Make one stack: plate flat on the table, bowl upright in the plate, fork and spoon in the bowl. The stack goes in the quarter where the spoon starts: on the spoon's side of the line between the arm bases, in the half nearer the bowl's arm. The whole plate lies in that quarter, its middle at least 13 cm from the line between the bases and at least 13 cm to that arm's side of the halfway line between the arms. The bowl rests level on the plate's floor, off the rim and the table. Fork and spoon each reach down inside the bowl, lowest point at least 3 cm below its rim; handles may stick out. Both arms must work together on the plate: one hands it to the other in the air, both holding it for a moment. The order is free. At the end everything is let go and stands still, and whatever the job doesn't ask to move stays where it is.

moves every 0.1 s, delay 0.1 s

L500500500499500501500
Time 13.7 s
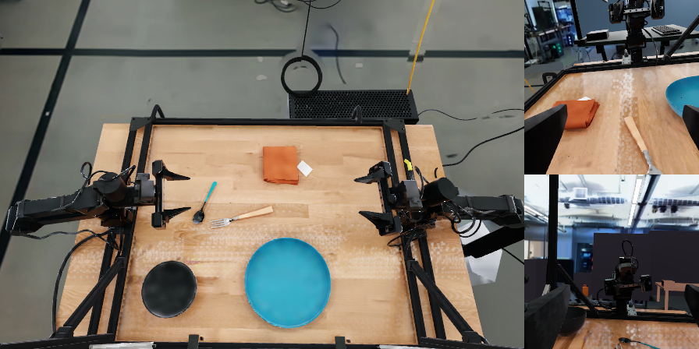C566 R560690322406467495496496600080 L451713331599508510509512401080

L500502501497499503500
L501504503495498506500
L502506504492498509500
L502507505489496512500
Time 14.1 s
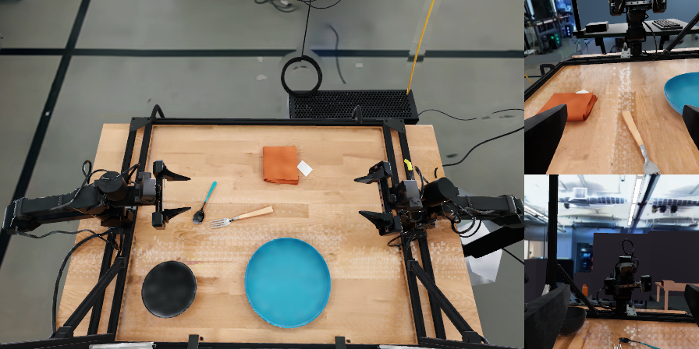C566 R560690322406467495496496600080 L451714331598514510509508401080

L502509506487495514500
L503512506485494516500
L504513508484492518500
L505514508483491520500
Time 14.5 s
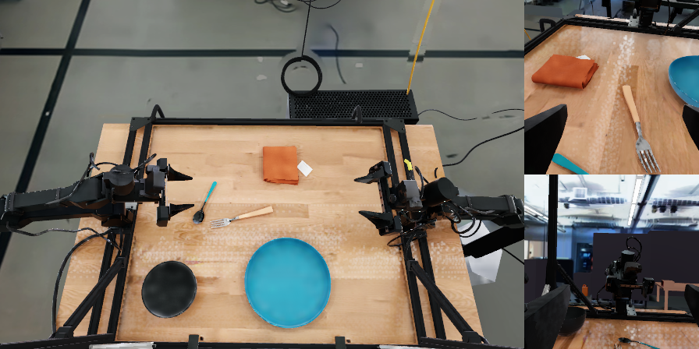C566 R560690322406467495496496600080 L452718333593536513517491402080

L505516509482489521500
L505517510481487521500
L505519510481485522500
L506520510482483523500
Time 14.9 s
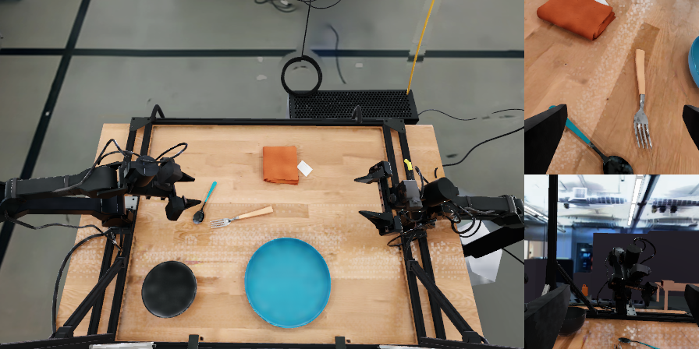C566 R560690322406467495496496600080 L454725337576564513537475411080

L505522510483483523500
L505521511485482522500
L504523511486482522500
L503524510487482521500
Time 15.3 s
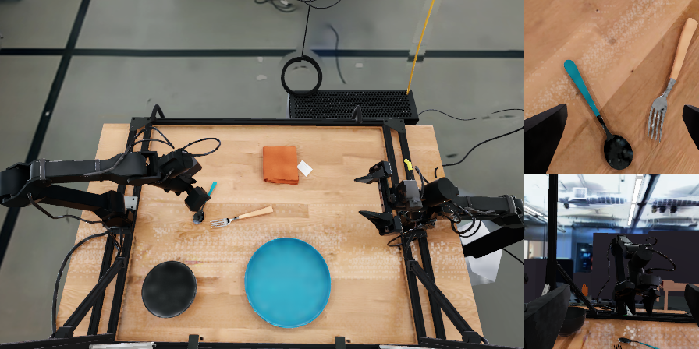C566 R560690322406467495496496600080 L455734340547588511566473430080

L502525509489482521500
L501524508490483520500
L500522507492484518500
L500520507494486516500
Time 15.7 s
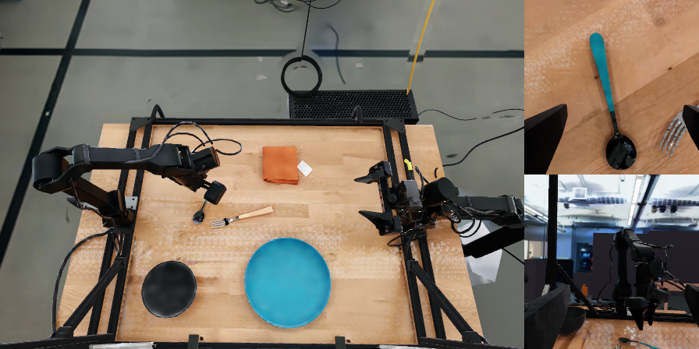C566 R560690322406467495496496600080 L456744344519598505586486452080

L499518506495488514500
L499514505496490511500
L499511503498493508500
L499507502499496505500
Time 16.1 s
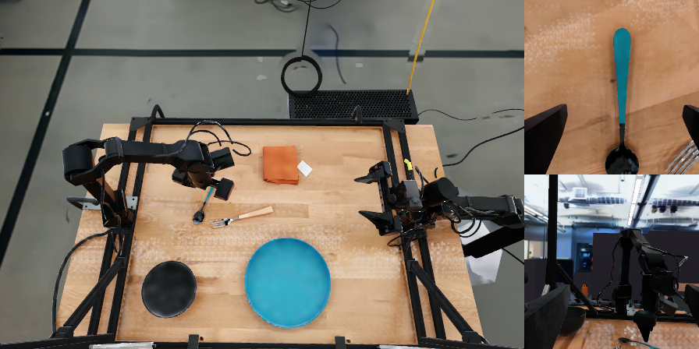C566 R560690322406467495496496600080 L455750346500600500594500466080

L499502501
hold
hold
hold
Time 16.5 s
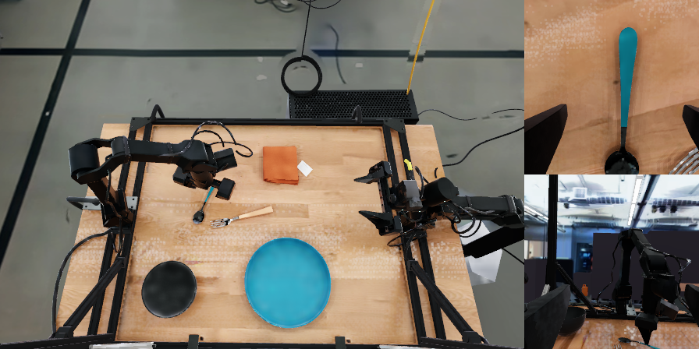C566 R560690322406467495496496600080 L455751346497600499595502468080

hold
L500502498492501503460
L500505495484501505460
L500509494485501505462
L499512496489501504481
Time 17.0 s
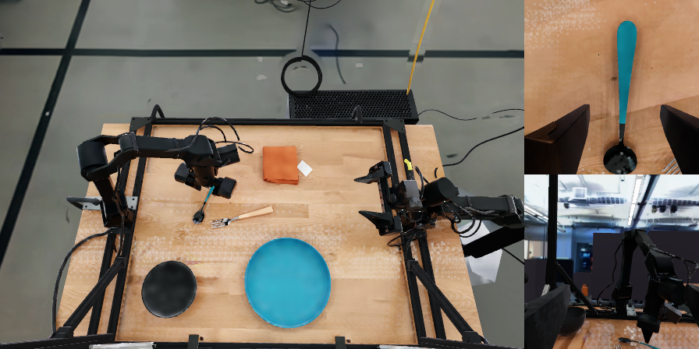C566 R560690322406467495496496600080 L455752345493599486595502468043

L500514498495501502493
L500515500
L500511499
L499508500
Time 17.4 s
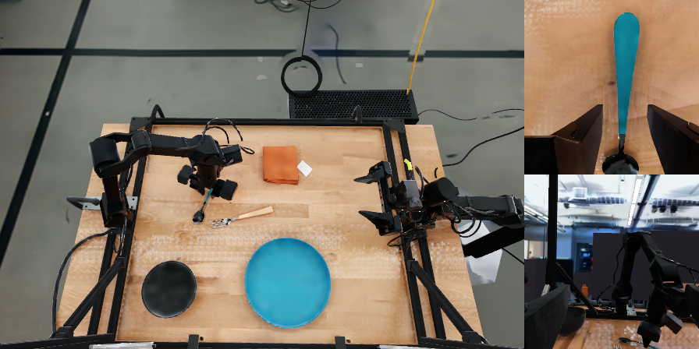C566 R560690322406467495496496600080 L455758344491597479594502467030

L499504500500500500470
L499502499500500500470
L501500501500499500482
L500501500500500501492
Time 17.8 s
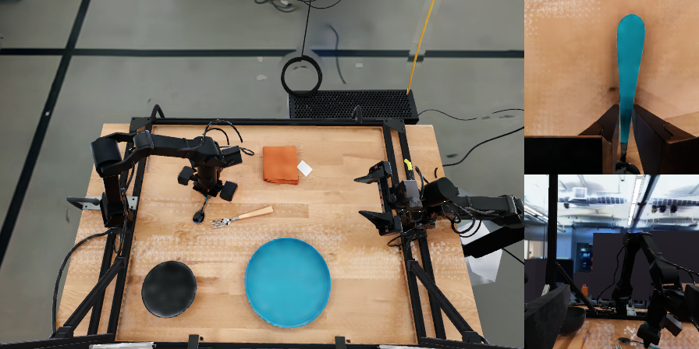C566 R560690322406467495496496600080 L455759344491597479594502467008

L500500500500500500492
L499500500500500500492
L499496500
L500491500
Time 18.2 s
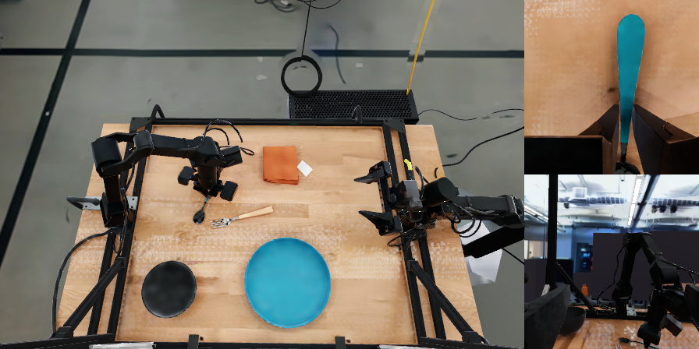C566 R560690322406467495496496600080 L455759344491597479594502467008

L500482496500508500492
L499476491500517500492
L498468479500521499492
L495465469500521500492
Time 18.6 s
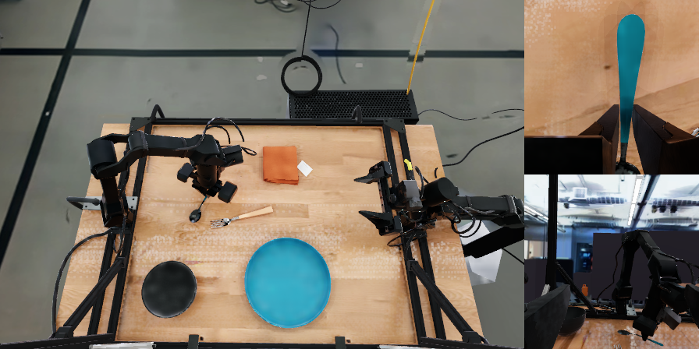C566 R560690322406467495496496600080 L455751341488597481589502454008

L495465462501521500492
L494468460500521500492
L496481476500513500492
L499494493500504500492
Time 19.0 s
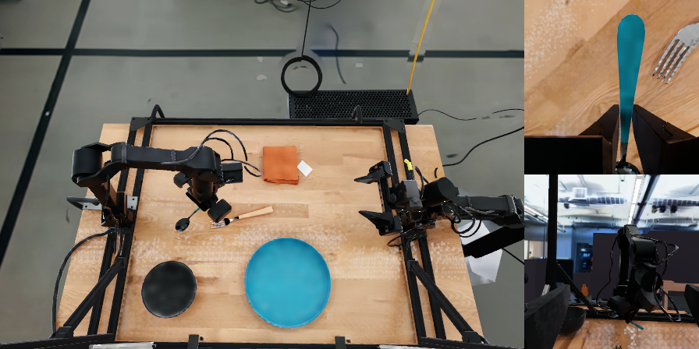C566 R560690322406467495496496600080 L453739327483597484573502431008

hold
hold
L501499496500501500492
L504498485500505500492
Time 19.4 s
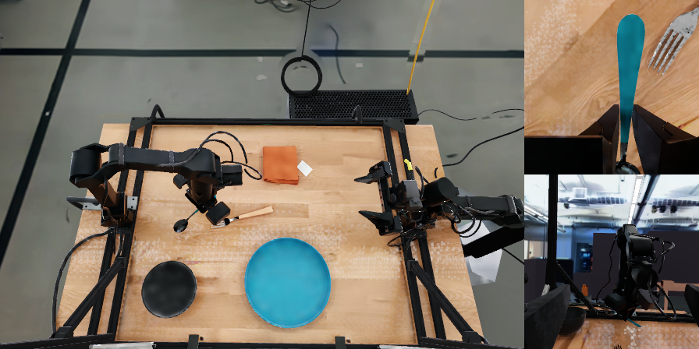C566 R560690322406467495496496600080 L453738326483597485571501430008

L508497469500509499492
L508496455500513500492
L505495443500515500492
L500494435500517500492
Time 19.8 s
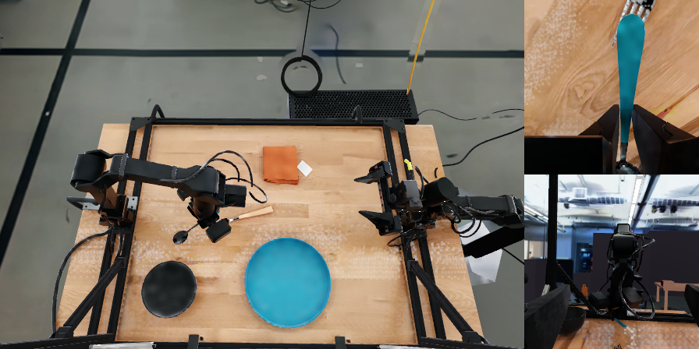C566 R560690322406467495496496600080 L456737313481597488561502421008

L493494430500519500492
L487494431500519500492
L481495436500517500492
L478495446500514500492
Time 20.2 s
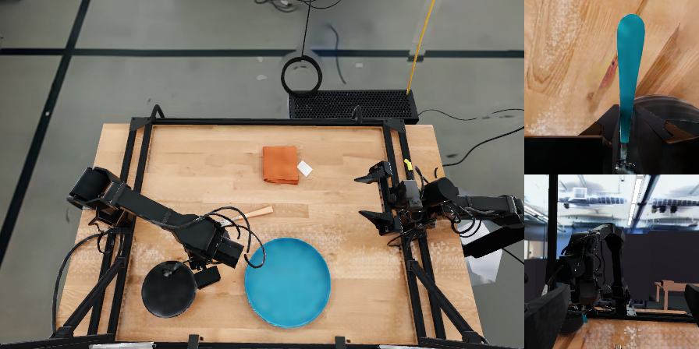C566 R560690322406467495496496600080 L452735286479597494538502408008

L481496459500511500492
L488498475500507500492
L495499490
hold
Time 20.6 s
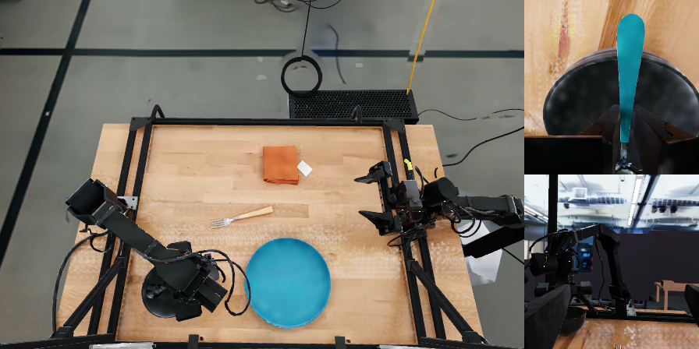C566 R560690322406467495496496600080 L446734272478597497526503403008

hold
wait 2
L500503500501500493492
L499507500503500487492
L500508500504500483492
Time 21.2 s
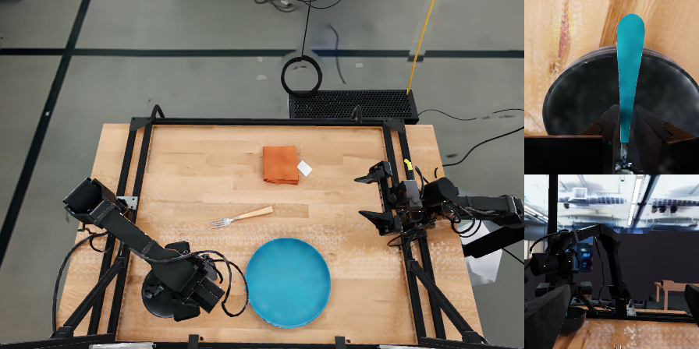C566 R560690322406467495496496600080 L446735272482598498526502403008

L501508500504500483492
L501508500504500483492
L501508500504500483492
L501507500504500484492
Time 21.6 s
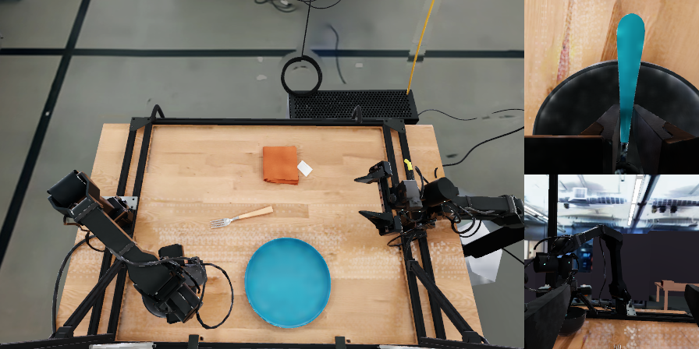C566 R560690322406467495496496600080 L446738272506600504526502403008

L500508500504500484492
L500507500504500483492
L500507500504500483492
L501504500502500490524
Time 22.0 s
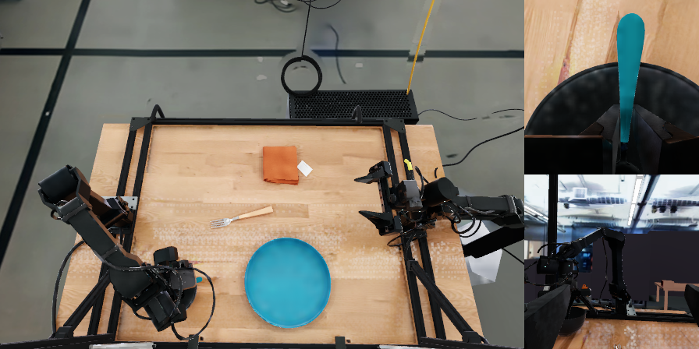C566 R560690322406467495496496600080 L446741273529595510525503403008

L500502500501500497524
L501499500500500499519
hold
hold
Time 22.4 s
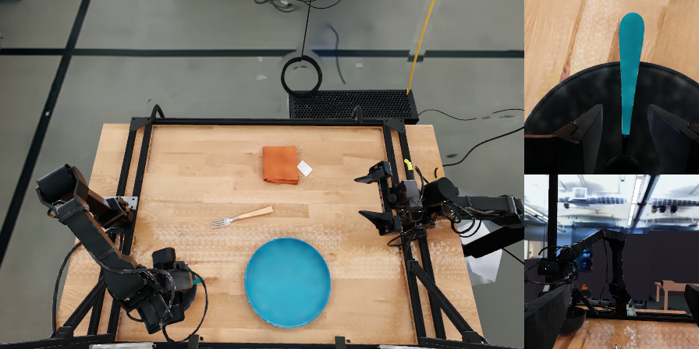C566 R560690322406467495496496600080 L446742273534593512526503403031

hold
hold
L499495500
L499491500
L498481501498499508500
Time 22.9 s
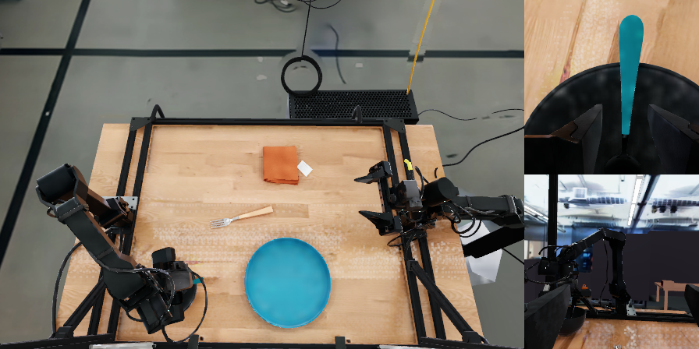C566 R560690322406467495496496600080 L446741273535593511525502403031

L498474503496498516500
L508466514496498514500
L517463524498499508500
L524464531
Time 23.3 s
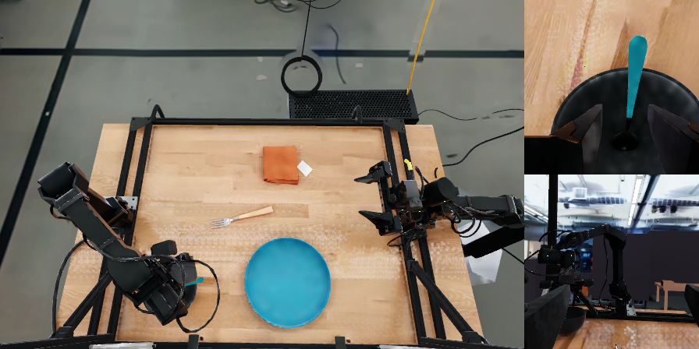C566 R560690322406467495496496600080 L448730276519598508528502404031

L524467533
L515480520
L505493506
L499500498
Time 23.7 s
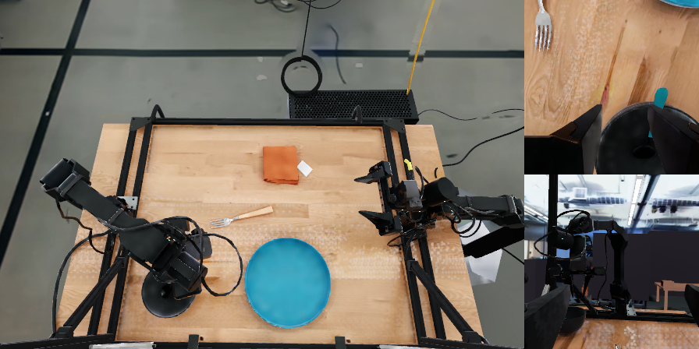C566 R560690322406467495496496600080 L455719286518598507528502404031

hold
hold
hold
L504503502
L518511510
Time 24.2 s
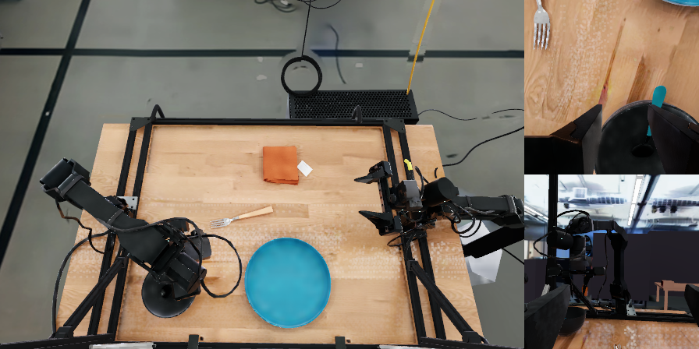C566 R560690322406467495496496600080 L455720286518598507528502404031

L534522522
L545532536500500501500
L550540549
L549543559
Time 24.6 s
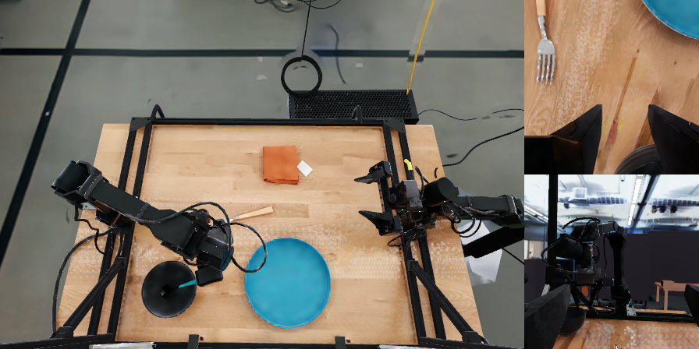C566 R560690322406467495496496600080 L469729296516598506529501404031

L541542565
L531538564
L520532553
L511520533500501499500
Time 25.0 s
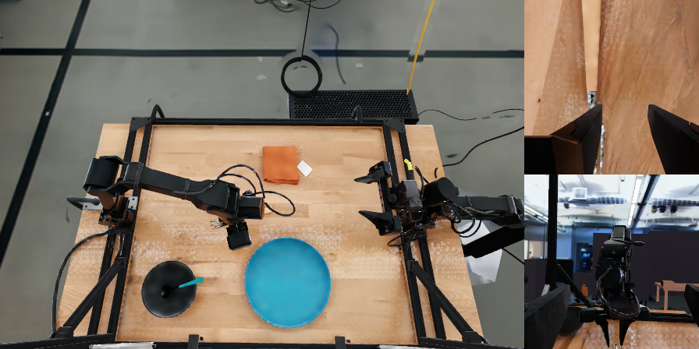C566 R560690322406467495496496600080 L483746321516599505529501404031

L504508513
L500501502
hold
hold
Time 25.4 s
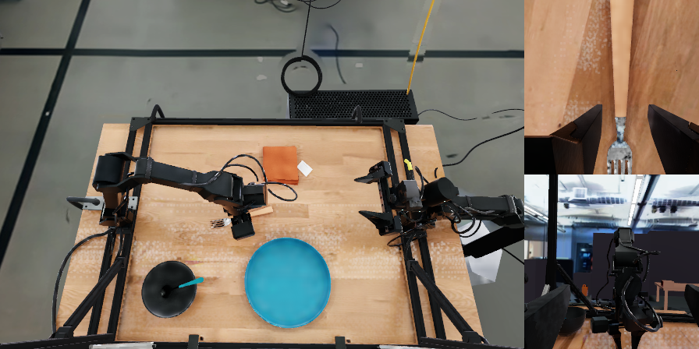C566 R560690322406467495496496600080 L485749327517598505528500404031

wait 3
L499506500
L499512500
L499515501
L500514501
L500515500
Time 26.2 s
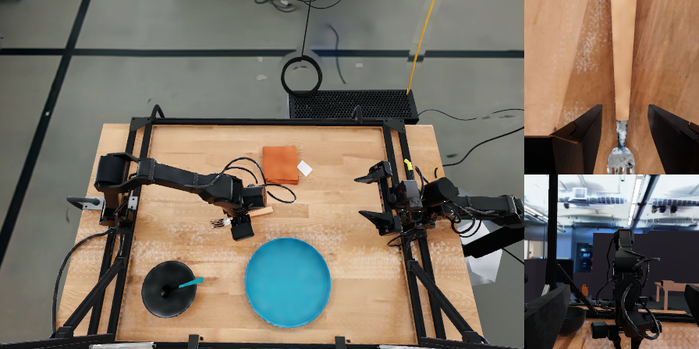C566 R560690322406467495496496600080 L484754327517598505528500404031

L501515500
L500512500
L500508500
L500504501500499500468
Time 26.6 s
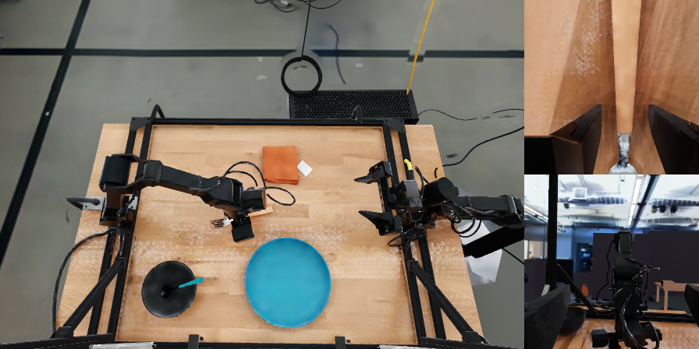C566 R560690322406467495496496600080 L484759327517598505528500404031

L500501500500500500468
L501500500500500500481
L501500500500500500489
L500500501500500500489
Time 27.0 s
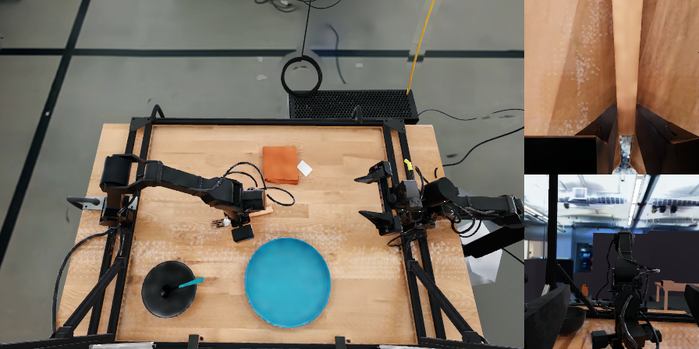C566 R560690322406467495496496600080 L484759327517598505528500404011

L501500500500500500489
L500496500
L500491500
L497481498500508500490
L495473495500517499490
L487465488500522500490
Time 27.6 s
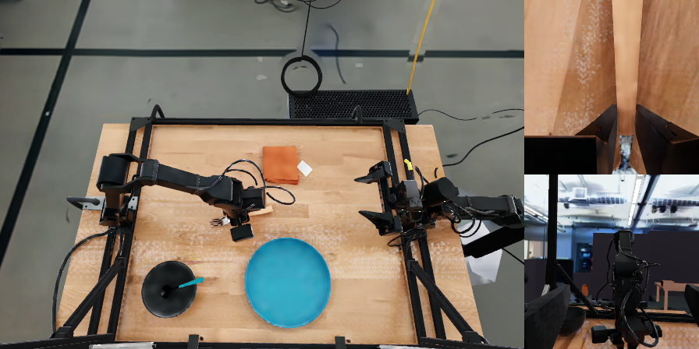C566 R560690322406467495496496600080 L484755326517599504522500403011

L480460482500521500490
L475459477500521500490
L473462475500521500490
L471465474500521500490
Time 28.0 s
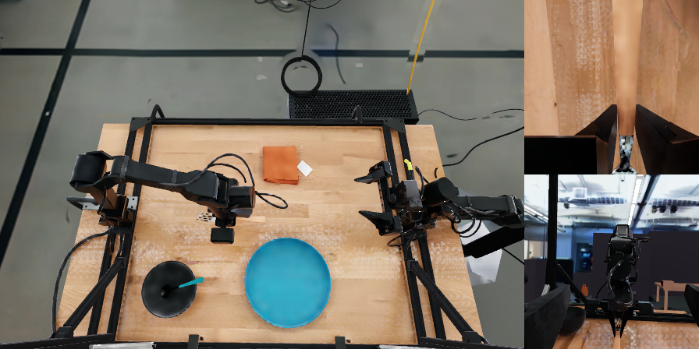C566 R560690322406467495496496600080 L476739319517598498493499400011

L470466473500521500490
L469467472500522500490
L469467473500521500490
L467469472500521500490
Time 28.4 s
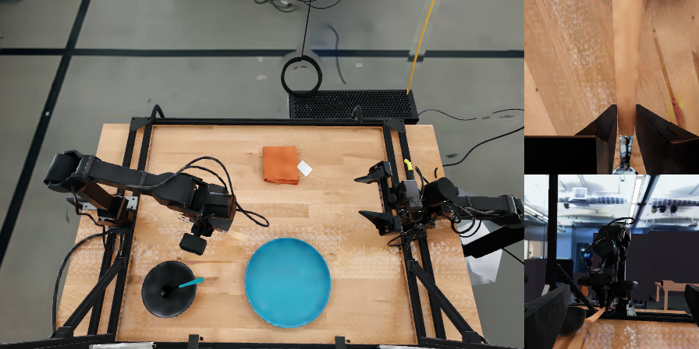C566 R560690322406467495496496600080 L464725308516598492464498407011

L468469472500521499490
L480482482500513500490
L493493494500504500490
hold
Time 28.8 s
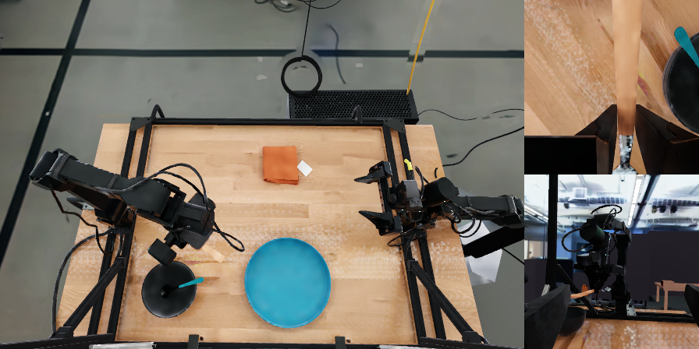C566 R560690322406467495496496600080 L455715299514598488444498417011

hold
hold
R499501499501500499500
R496503497503500496500
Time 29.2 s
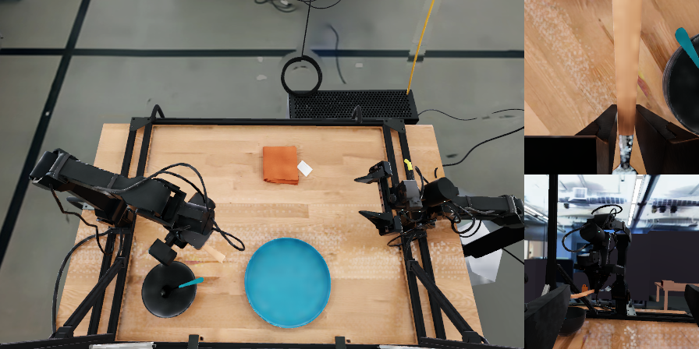C566 R560690322406467495496496600080 L455715299514598488444498417011

R492506495506500492500
R489508492509499488500
R486512489513498484500
R484517485517497481500
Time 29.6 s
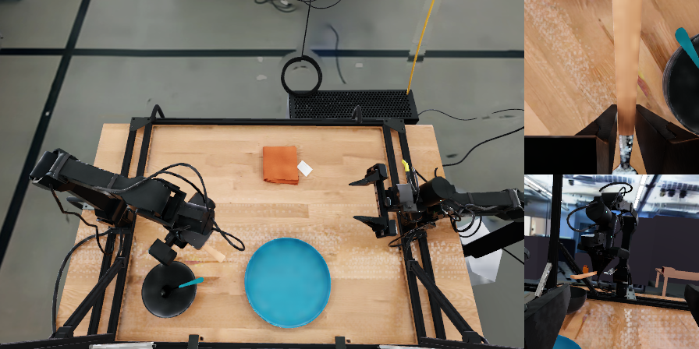C566 R556694319402481491494486599080 L455715299514598488444498417011

R483520482520495480500
R483524479523492478500
R484528477526490477500
R486531474528487476500
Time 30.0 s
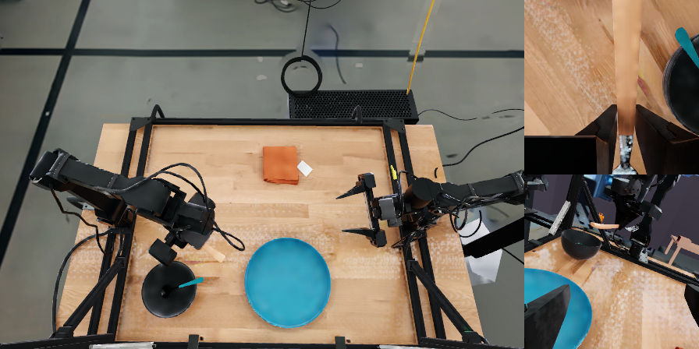C566 R550703311403514482478462590080 L455715299514598488444498417011

R489534472530484476500
R492535471530482477500
R496536471531479478500
R499535472530477480500
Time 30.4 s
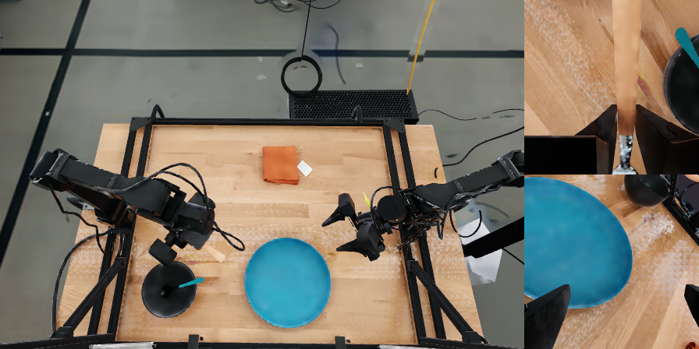C566 R546720300420555476443443559080 L455715299514598488444498417011

R503535474529476480500
R505534476527476482500
R507531479524477483500
R508528482521479485500
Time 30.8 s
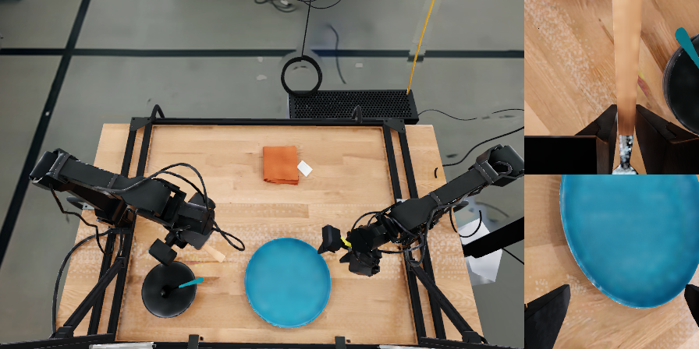C566 R548734290446582480416448512080 L455715299514598488444498417011

R508523486518480487500
R506518488514484490500
R505514492510488493500
R503507495506493496500
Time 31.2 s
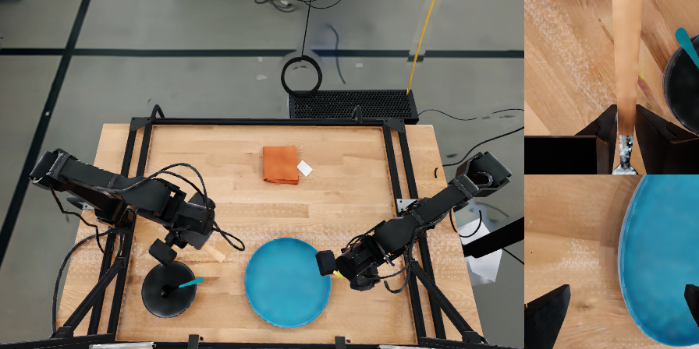C566 R552744284465593489409464479080 L455715299514598488444498417011

R500501498502497499500
R498498498
R499499499
hold
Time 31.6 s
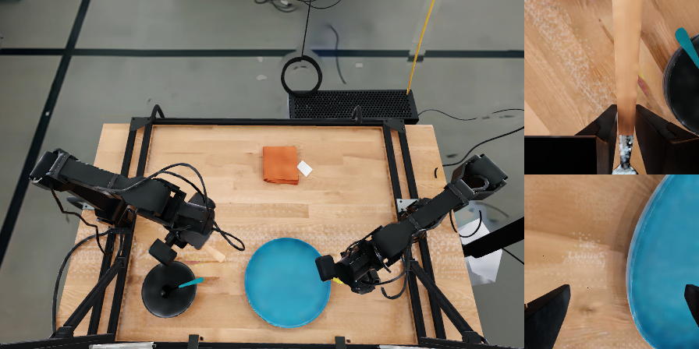C566 R553745284468594491409467474080 L455715299514598488444498417011

hold
L495506493500506500490
L482519475500522500490
L462535457501539501490
L449543452500548501490
L447541461500545500490
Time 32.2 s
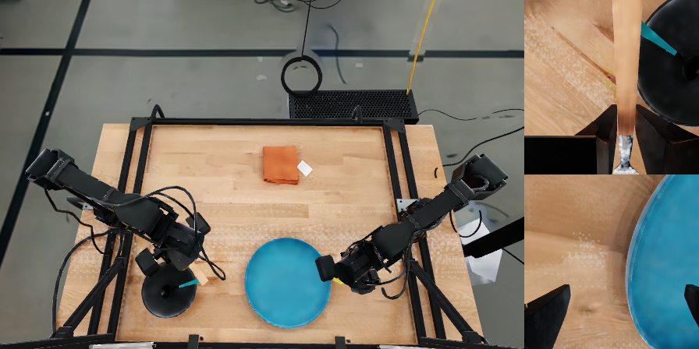C566 R553745284468594491409467474080 L445725288508598484419498442011

L461528477499531500490
L482512491499513500490
L496502499
hold
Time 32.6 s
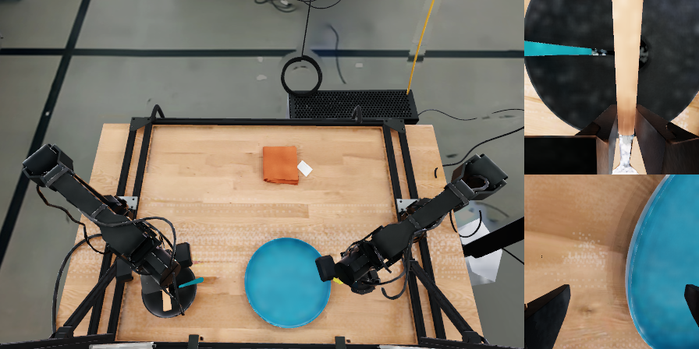C566 R553745284468594491409467474080 L432734280502598481403497475011

hold
hold
R497504502500500500460 L500503501506500501490
R495508504500500500460 L500507501511500503490
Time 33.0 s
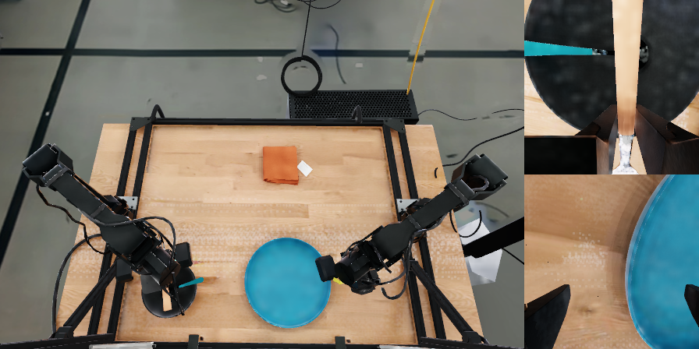C566 R552745284468594491409466474074 L432734280502598482403497474011

R494509503500500500465 L501508501514500504490
R495510502501500500484 L502508501514500503490
R495511501501500499494 L501508501514500503490
R496511500 L501508501514500503490
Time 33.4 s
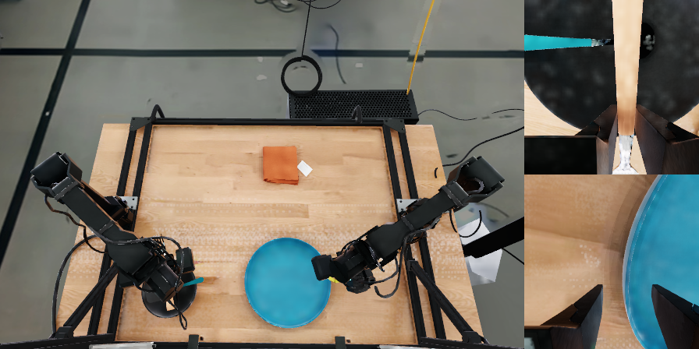C566 R550749285467594492409466474033 L432737281497600500403497474011

R496511499 L502507501513500503490
R496511499 L501507501513500503490
R497509499 L501508501514500504490
R498507500 L501507501514500504490
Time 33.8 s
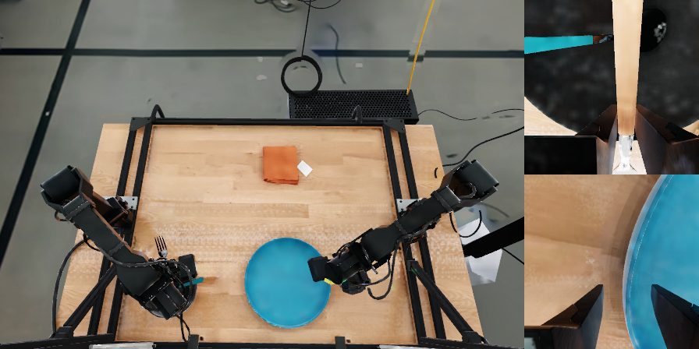C566 R549753284468594492409467474033 L433740281493598518403498474011

R499504500500500500467 L501504500508500502521
R500502500500500500467 L500502500503500500521
R501501500500500500480 L500500500500500500517
hold
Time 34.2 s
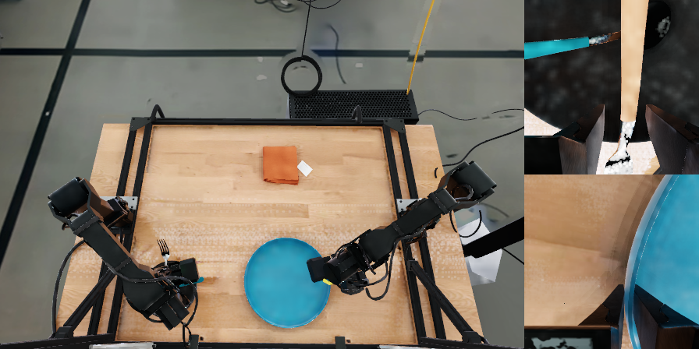C566 R548754284468594492409467474005 L433741281491596528404498474029

hold
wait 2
R500495500 L500499499
R501491501 L500498500
R495484498500506500496 L500493499500500499500
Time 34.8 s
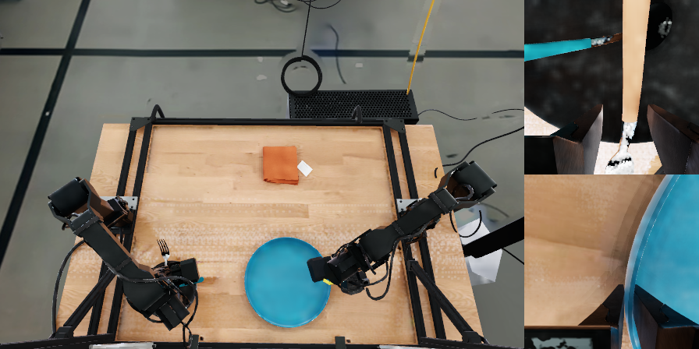C566 R549754284468594492409467474005 L433741281491596528404498474030

R490480496499513500496 L501489498499501498500
R481474493499516501496 L505482497496501492500
R476471491500516501496 L507479496495502488500
R472469488500512501496 L515477495495502487500
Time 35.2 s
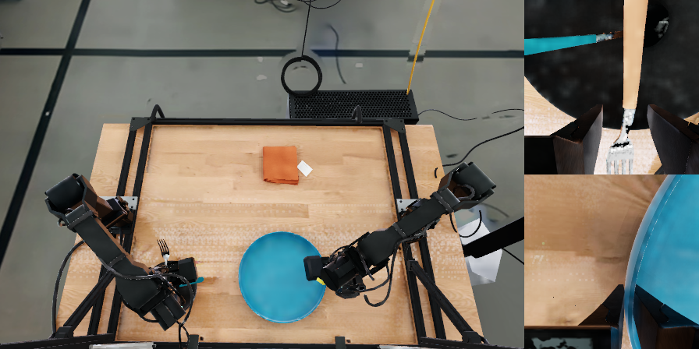C566 R544745282468595497406467488005 L434736281497597525403503475030

R472471487500508500496 L520477493495501488500
R473475489500504500496 L522478492495501489500
R474477489 L522480492495501489500
R484486493 L513488496498501494500
